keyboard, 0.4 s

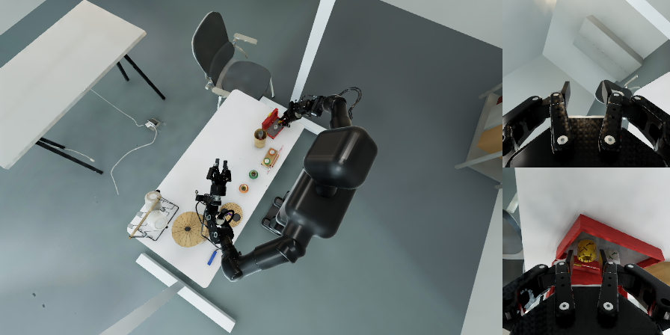R 205 1262 726, -58 81 10, -17 0 -99, 38. L -141 919 316, 10 -20 98, 62 78 10, 48. Camera 1297, 0 95 30, 100 0 0

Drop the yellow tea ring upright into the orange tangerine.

R> f1 x19
